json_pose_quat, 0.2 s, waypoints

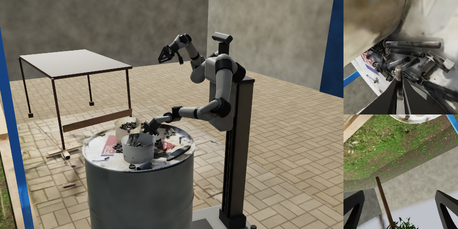R 279 -250 409, 77 -3 -63, 32 88 35, 90. L 492 54 45, 68 -5 -73, -66 38 -65, 7. Camera 919 1696 806, -32 -88 -34, -94 34 0
{"right": {"position": [0.279, -0.250, 0.409], "rotation": [0.419, 0.230, 0.873, 0.091], "gripper": 0.090}, "left": {"position": [0.492, 0.054, 0.045], "rotation": [0.292, -0.510, 0.777, -0.225], "gripper": 0.007}}

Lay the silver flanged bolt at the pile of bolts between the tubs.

{"right": {"gripper": 0.089}, "left": {"position": [0.502, 0.050, 0.043], "rotation": [0.294, -0.509, 0.775, -0.230], "gripper": 0.000}}
